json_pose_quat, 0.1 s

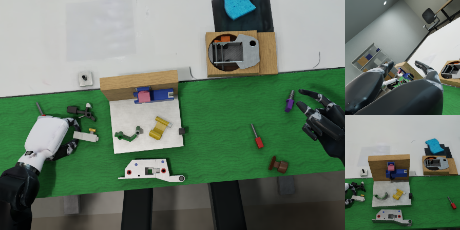R 453 -251 236, 56 82 12, 62 -32 -72, 39, tips 6 93 173, 8 149 188, -6 94 121, -25 98 124, -43 98 120. L 425 250 10, -4 -49 -87, 97 -22 8, 17, tips 4 118 162, 5 161 167, 14 113 108, 34 116 106, 51 119 104. Camera 306 23 1218, 13 -1 -99, -5 -100 0
{"right": {"position": [0.453, -0.251, 0.236], "rotation": [0.580, -0.662, -0.056, -0.471], "gripper": 0.039, "thumb": [0.006, 0.093, 0.173], "index": [0.008, 0.149, 0.188], "middle": [-0.006, 0.094, 0.121], "ring": [-0.025, 0.098, 0.124], "little": [-0.043, 0.098, 0.120]}, "left": {"position": [0.425, 0.250, 0.010], "rotation": [0.189, 0.761, 0.596, -0.173], "gripper": 0.017, "thumb": [0.004, 0.118, 0.162], "index": [0.005, 0.161, 0.167], "middle": [0.014, 0.113, 0.108], "ring": [0.034, 0.116, 0.106], "little": [0.051, 0.119, 0.104]}}

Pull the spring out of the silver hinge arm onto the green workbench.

{"right": {"gripper": 0.045, "index": [0.008, 0.148, 0.188]}, "left": {"position": [0.425, 0.250, 0.004], "rotation": [0.186, 0.761, 0.596, -0.175], "gripper": 0.000, "index": [0.005, 0.160, 0.167]}}
